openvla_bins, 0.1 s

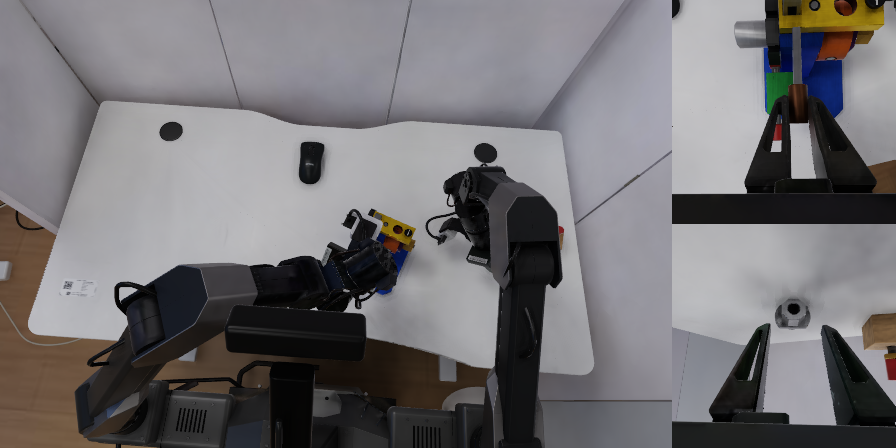R 347 79 943, 49 57 65, 50 -80 32, 38. L 46 58 820, 28 -25 93, 89 42 -15, 14. Camera 947, 1 -38 -93

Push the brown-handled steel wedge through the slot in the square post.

129 128 129 128 128 128 103 129 127 129 128 128 128 0
